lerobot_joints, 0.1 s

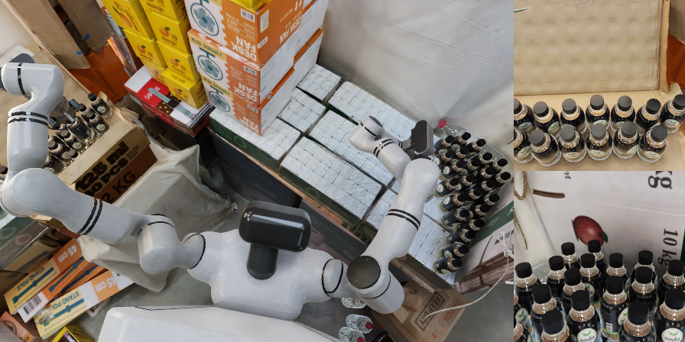R joints 74 75 -155 -58 -123 -104 304, 402 -481 132, 0 -82 -57, -100 -1 0, 50. L joints 46 2 49 67 62 80 -222, 283 594 329, 25 40 -88, 86 -52 1, 25. Camera -85 -4 1073, 38 7 -92, 19 -98 0
{"right_j1.pos": 73.9, "right_j2.pos": 74.9, "right_j3.pos": -154.9, "right_j4.pos": -57.9, "right_j5.pos": -122.8, "right_j6.pos": -104.1, "right_j7.pos": 304.4, "right_grip.pos": 78, "left_j1.pos": 46.0, "left_j2.pos": 2.5, "left_j3.pos": 48.9, "left_j4.pos": 67.4, "left_j5.pos": 62.0, "left_j6.pos": 80.5, "left_j7.pos": -221.8, "left_grip.pos": 39}

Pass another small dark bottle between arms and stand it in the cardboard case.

{"right_j1.pos": 71.4, "right_j2.pos": 74.5, "right_j3.pos": -155.8, "right_j4.pos": -56.7, "right_j5.pos": -124.0, "right_j6.pos": -101.0, "right_j7.pos": 303.7, "right_grip.pos": 77, "left_j1.pos": 56.1, "left_j2.pos": 7.6, "left_j3.pos": 53.6, "left_j4.pos": 61.7, "left_j5.pos": 50.7, "left_j6.pos": 72.1, "left_j7.pos": -215.1, "left_grip.pos": 0}
